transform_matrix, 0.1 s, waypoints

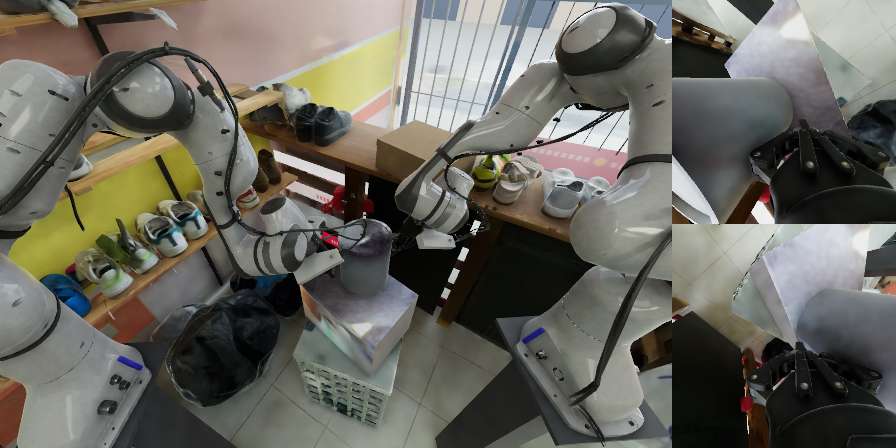R 390 -210 -109, 5 43 -90, -28 87 40, 0. L 321 -1 -118, 8 -37 -92, -23 89 -38, 0. Camera -235 0 624, 73 -3 -69, -6 -100 -2
right matrix: -0.960 -0.277 0.047 0.390 -0.231 0.875 0.426 -0.210 -0.159 0.398 -0.904 -0.109; gripper: 0.000
left matrix: -0.970 -0.232 0.077 0.321 -0.244 0.894 -0.375 -0.001 0.018 -0.382 -0.924 -0.118; gripper: 0.000

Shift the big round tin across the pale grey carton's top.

right matrix: -0.961 -0.275 0.025 0.377 -0.236 0.865 0.443 -0.176 -0.144 0.420 -0.896 -0.100
left matrix: -0.976 -0.196 0.095 0.326 -0.218 0.884 -0.415 -0.022 -0.003 -0.425 -0.905 -0.097
